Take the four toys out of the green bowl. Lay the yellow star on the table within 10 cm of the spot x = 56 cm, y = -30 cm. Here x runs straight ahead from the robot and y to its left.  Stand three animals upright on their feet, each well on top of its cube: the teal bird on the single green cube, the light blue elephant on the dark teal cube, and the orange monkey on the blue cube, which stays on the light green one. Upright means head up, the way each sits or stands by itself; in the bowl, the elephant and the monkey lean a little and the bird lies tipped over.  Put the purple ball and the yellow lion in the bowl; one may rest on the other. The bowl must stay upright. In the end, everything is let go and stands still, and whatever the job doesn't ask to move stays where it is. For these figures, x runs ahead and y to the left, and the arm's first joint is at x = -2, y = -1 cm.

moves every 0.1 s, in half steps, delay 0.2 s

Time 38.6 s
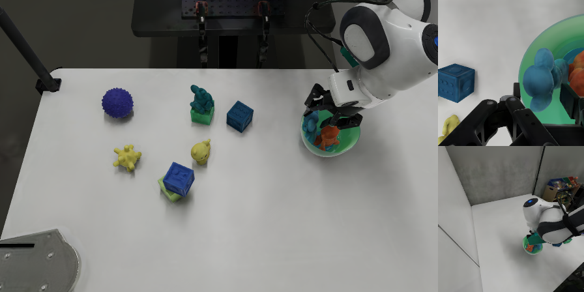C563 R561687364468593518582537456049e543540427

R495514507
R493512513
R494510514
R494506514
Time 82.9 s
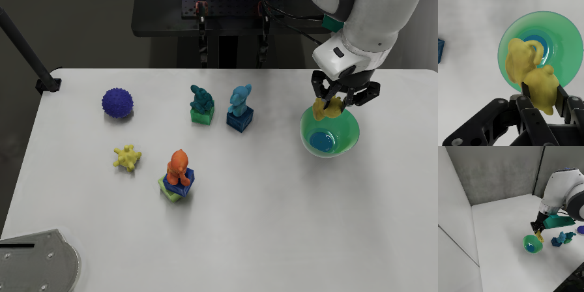C563 R567664357502600501596498472031e515525434

R518548475
R510534472496502505490
R508524471495504503490
R506518472495504503490
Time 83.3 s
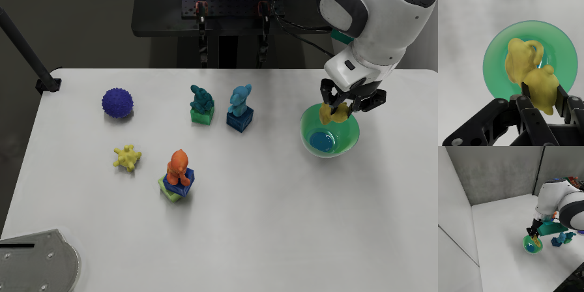C563 R572671358501600503597500474031e518530429

R507516474495502503490
R508518476
R508518480
R509514486
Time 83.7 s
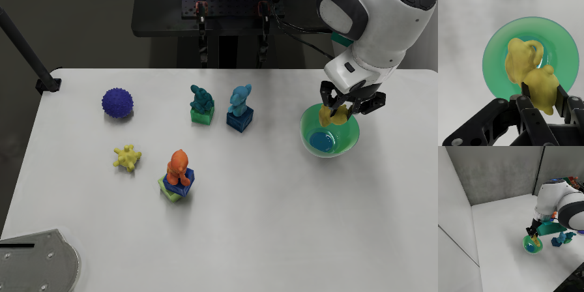C563 R572672357500600502596501474031e518531429

R507508492
R502502495
hold
hold
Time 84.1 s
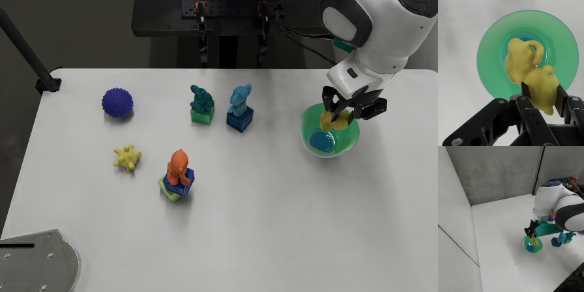C563 R573674355499600501596501473031e519533427

R499496503
R499496503
R499496503
R499498503
R498498505
R498498505
R498498505
R498498505
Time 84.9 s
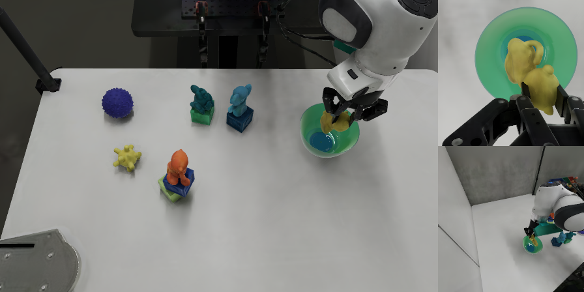C563 R573674354499600501596501473031e519533427

R498498505
R498498505
R497498504
R497496504
R498496501
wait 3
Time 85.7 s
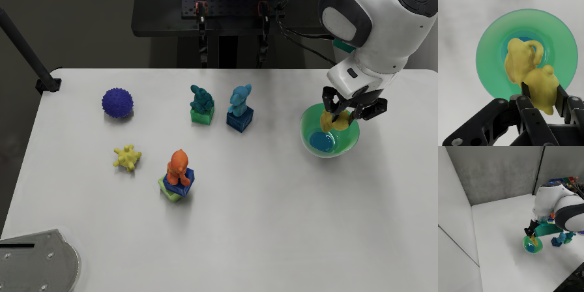C563 R573674355499600500596501473031e519533427

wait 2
R503510496
R503520494
R507538492
R509556491
R511576490
R512588489
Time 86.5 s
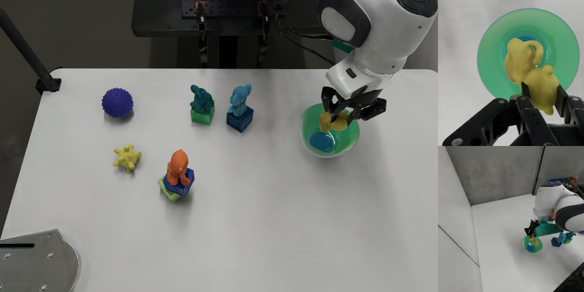C563 R572674355499600500596501473031e519533427

R515588485
R515584481
R514574479
R514566479
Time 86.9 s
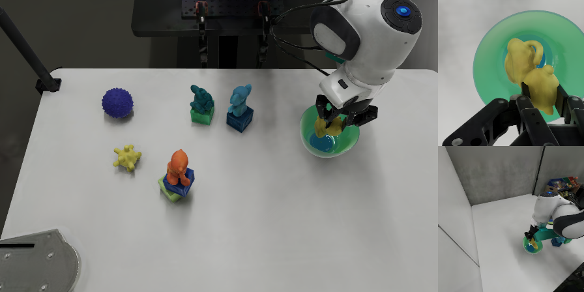C563 R572685356500600501597501474031e521538423

R514554479
R512548480
R511538483
R509534486
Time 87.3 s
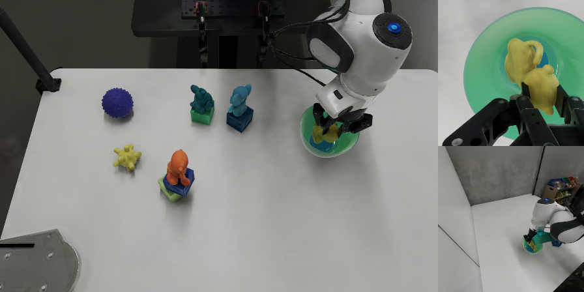C563 R572692356500600501597500474031e522543420

R508528489
R508522489
R509520486
R509518486
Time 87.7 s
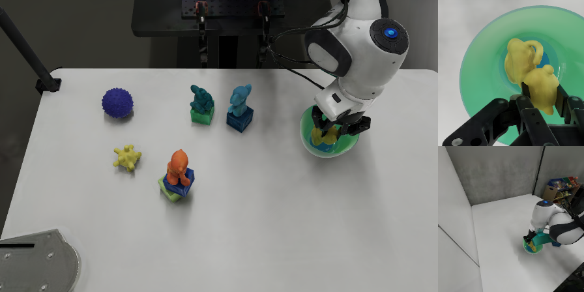C563 R572694356500600501597500474031e523545419

R509518486
R509518486
R510516488
R507514492
R503508494
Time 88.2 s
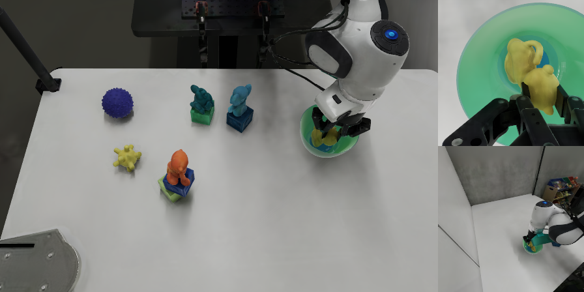C563 R573695355500600501596501474031e523546418

R501504497
hold
hold
hold
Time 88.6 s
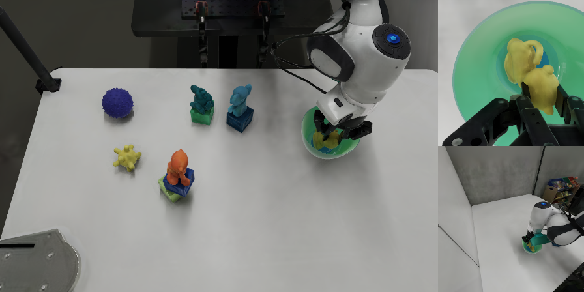C563 R574696354500600500596500473031e524547418

R497502504
R497502504
R497502504
R497502504
R497502504
R497502504
R497502504
R497500504503500501519
R497500504503500501519
R497500504503500501519
R499498503500500500512
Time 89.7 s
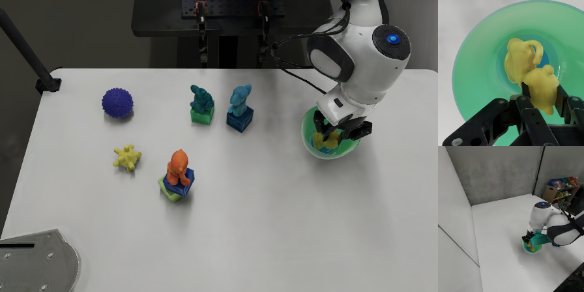C563 R574697354499600500596501473035e524547417

R501478497
R502460495
R498428496
R494398501500502500500
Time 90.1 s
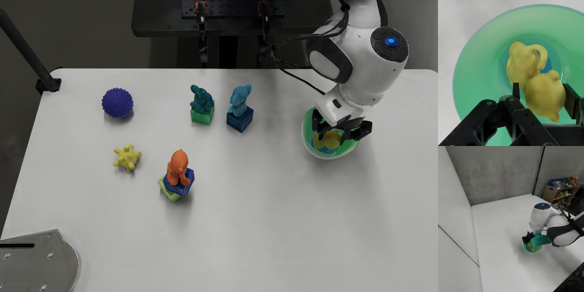C563 R573698354499600501596501473050e524548417

R460372514502504499500
R427358529502508499500
R381368548504508498500
R350382562504510498500
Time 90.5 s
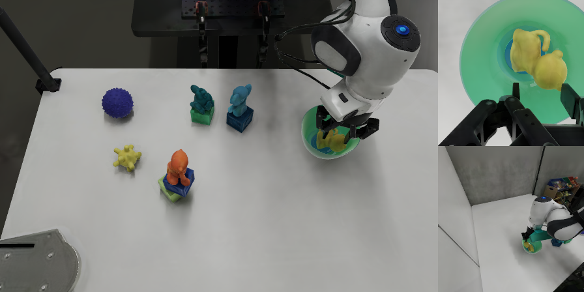C563 R572687351499600499596501471050e522542421

R330406572504510498500
R326424577504510498500
R328438578502512499500
R334446575501512497500
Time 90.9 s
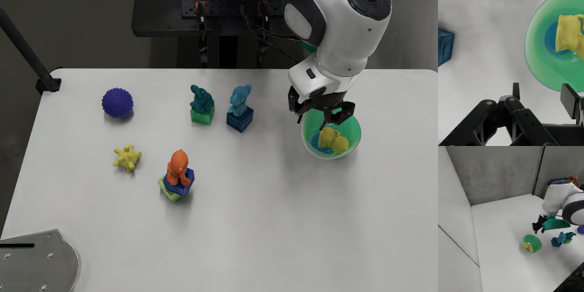C563 R554674353498600500594501465050e513530429

R337456569498514496500
R335462565495514496500
R334470561495516496500
R333476560495516496500
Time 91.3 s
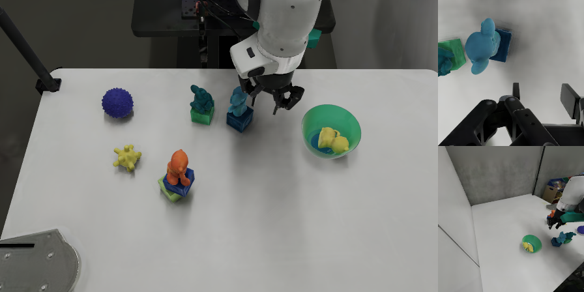C563 R524668361498600503590503457050e504521440

R334482557494516497500
R334486554494514497500
R337492551495514498500
R339496550495514498500
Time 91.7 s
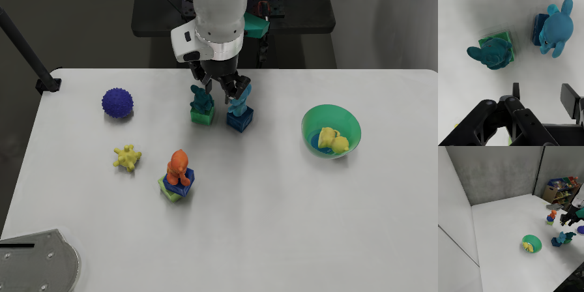C563 R500667367498600503586503449050e499518447

R340502547495514498500
R342508543494514497500
R341518537494512497500
R340530531494510497500
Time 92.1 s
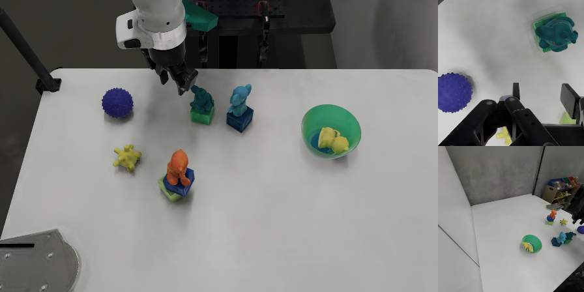C563 R471668376498600504581504441050e491518450

R351542521494508497500
R362552515494508497500
R389560508494506497500
R412564500494504497500
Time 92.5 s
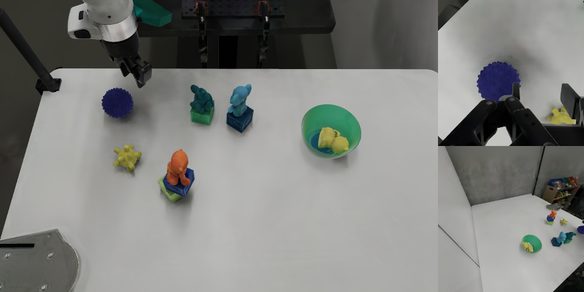C563 R446671383498600504576504436050e483521451

R444560493492500497500
R467552488492498497500
R484534486492498497500
R491516487493498499500
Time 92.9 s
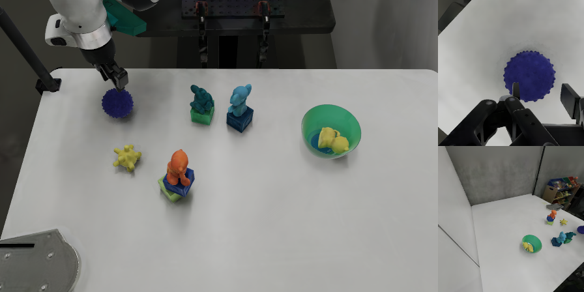C563 R433680386499600504574504433050e474527448

R492502488493498499500
R493494490493498499500
R494492492493498499500
R495494494495498498500
